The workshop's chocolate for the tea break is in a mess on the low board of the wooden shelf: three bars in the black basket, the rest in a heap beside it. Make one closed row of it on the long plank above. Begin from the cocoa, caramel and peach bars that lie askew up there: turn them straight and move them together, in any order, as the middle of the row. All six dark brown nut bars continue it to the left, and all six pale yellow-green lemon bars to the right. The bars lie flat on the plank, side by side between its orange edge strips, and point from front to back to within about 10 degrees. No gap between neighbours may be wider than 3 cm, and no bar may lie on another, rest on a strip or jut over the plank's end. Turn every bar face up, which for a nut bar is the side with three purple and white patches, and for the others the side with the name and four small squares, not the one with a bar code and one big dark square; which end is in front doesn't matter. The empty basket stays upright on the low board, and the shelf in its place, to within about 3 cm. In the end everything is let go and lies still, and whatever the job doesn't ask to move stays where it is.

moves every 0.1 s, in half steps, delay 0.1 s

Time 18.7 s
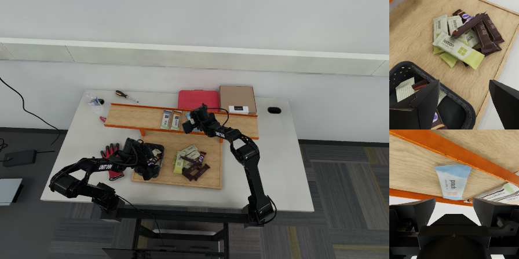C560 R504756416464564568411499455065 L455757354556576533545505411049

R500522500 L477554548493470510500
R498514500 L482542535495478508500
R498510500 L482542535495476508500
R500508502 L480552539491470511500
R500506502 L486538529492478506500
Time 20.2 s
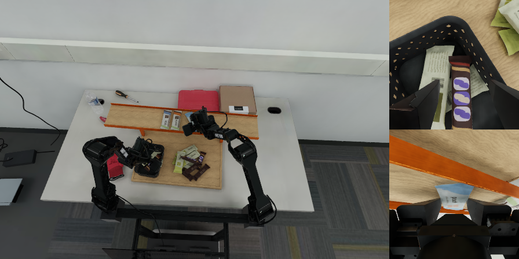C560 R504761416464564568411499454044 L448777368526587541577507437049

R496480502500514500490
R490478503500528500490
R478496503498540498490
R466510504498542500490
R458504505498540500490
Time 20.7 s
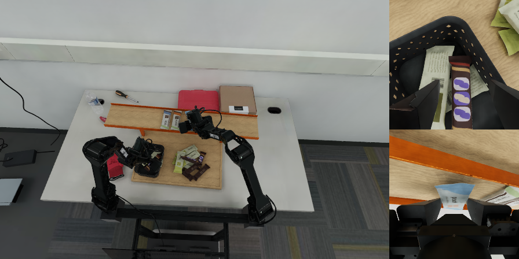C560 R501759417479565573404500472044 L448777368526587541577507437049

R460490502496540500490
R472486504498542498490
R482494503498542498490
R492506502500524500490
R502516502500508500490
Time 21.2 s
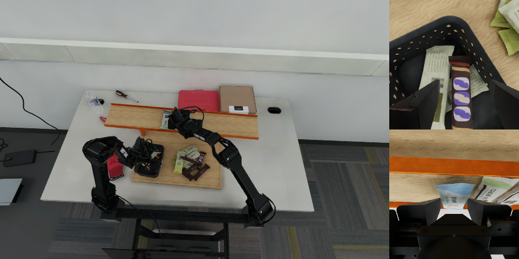C560 R493758417505566575400501506044 L448777368526587541577507437049

R502516502
R500510500
R500506500
hold
R502502502500500500514
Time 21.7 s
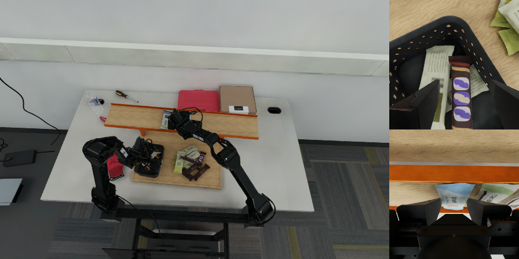C560 R493761418506566575400501507044 L448777368526587541577507437049

R502500500500500500510
R500500500500500500508
hold
hold
hold
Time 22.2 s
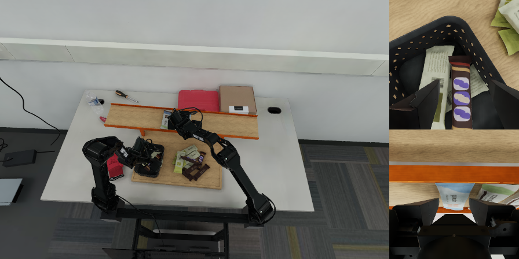C560 R493761418506566575400501507053 L448777368526587541577507437049

R498482500
R500464500
R501458488
R499464478
R499476476
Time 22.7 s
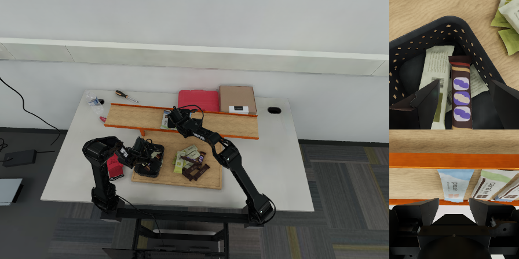C560 R493755417506566575400501507053 L448777368526587541577507437049

R499480482
R501482488500502500511
R502486492500502500511
R500486494500500500507
R500488494
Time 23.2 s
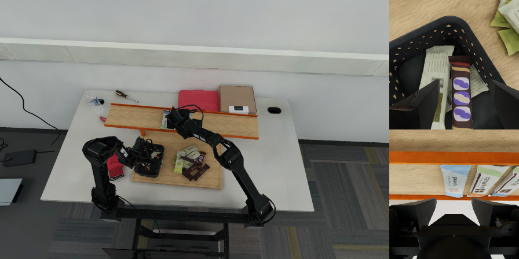C560 R493750413506566575400501507063 L448777368526587541577507437049

R502490494
R502488494
R502490494
R500492496
R500496498
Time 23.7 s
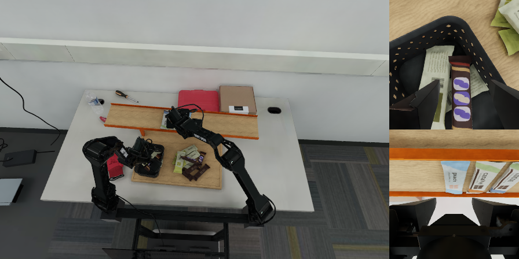C560 R493748412506566575400501507063 L448777368526587541577507437049

hold
hold
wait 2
R502502492496504502481 L504518506
R503508486494510504481 L509536511502498500500
R505510482492512504487 L509540511
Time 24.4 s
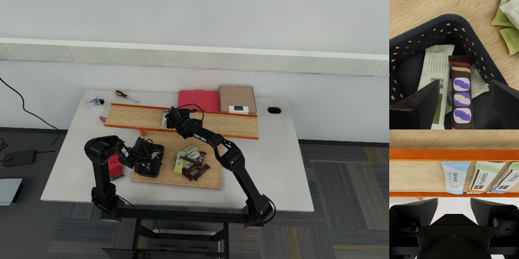C560 R493748411507567574400500509052 L448779368526587541577506437049

R505512482492510506500 L504540508
R507516476492510506500 L502532504
R508520469492512504500 L502526502
R510518465492512504500 L500518500
R510520463492512504500 L500512500
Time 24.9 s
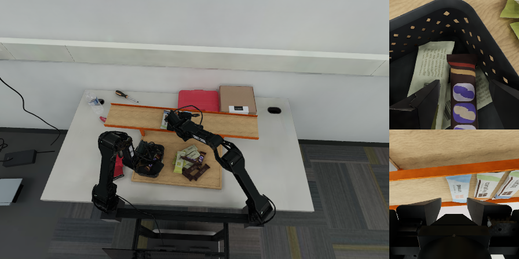C560 R495751405511572569402497519045 L449788370526587542578507437049

R510522461492510504500 L498508498
R509522457492510506500 L500506498
R511528453492512506500 L498504500498500502465
R511526453492512506500 L500502500498500502465
R511526453492510504500 L500500500500500500477
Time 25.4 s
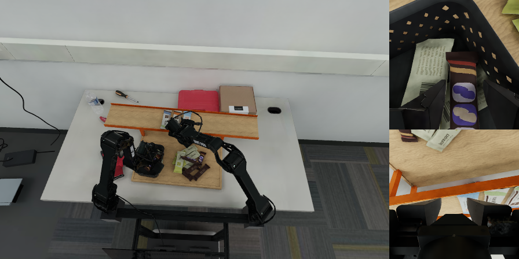C560 R497756396514576564404494528045 L449789369526587542578507437037

R511526451492510504500 L500500500500500500487
R511526453492512504500 L498500500500500500487
R511526453492512506500 L500502500500500500487
R513526453492512506500 L500482500
R513528451492512504500 L500462500
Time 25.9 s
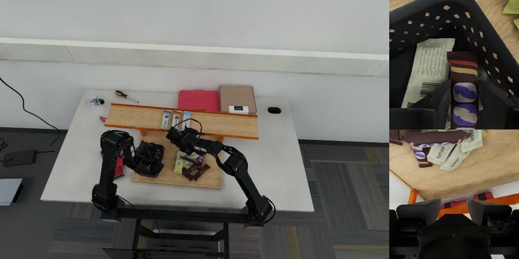C560 R501762383517581557408492539045 L449789370526587542578507438028

R509524455494510504500 L500444498500496500490
R511524457494510504500 L498432498500492500490
R508518469494506502500 L498448498498492500490
R507514476496506502500 L499452516498490500490
R506514474496506502500 L502444530500488500490
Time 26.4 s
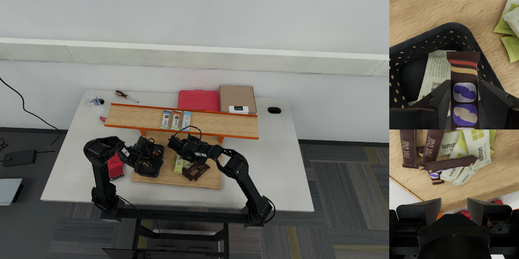C560 R503767373518584551412490547045 L449776370524587543580507441028

R508518469494508504500 L500436540502486500490
R503510480496504504500 L499462522500490500490
R505512480496504502500 L500468530500490500490
R505514476496506502500 L503460546500490500490
R508518469496508502500 L504448558500488500490
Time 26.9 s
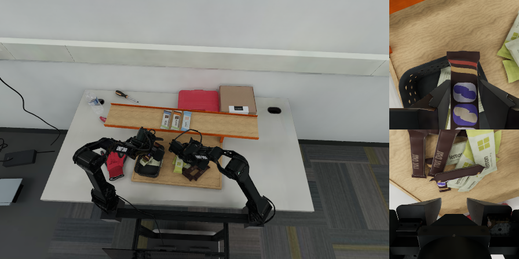C560 R505771367518586548415490551045 L450764378520587545586507449028

R505512480 L500468534500490500490
R505510480496504502500 L500472538500490500490
R507514476494506502500 L501468550500488500490
R508520469494506502500 L502456566502486498490
R505512480 L500476538500492498490
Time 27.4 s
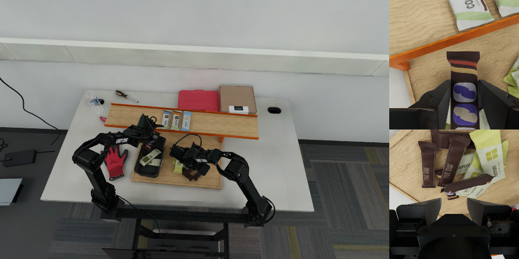C560 R506774361519588544418490556045 L450755391515587547590507458027

R505510482498504502500 L503478542500492500490
R505514478496506504500 L501476554498488500490
R508520471494508504500 L502466570500486500490
R503510482496504502500 L501480542500492500490
R503510482496504502500 L501486544500492500490
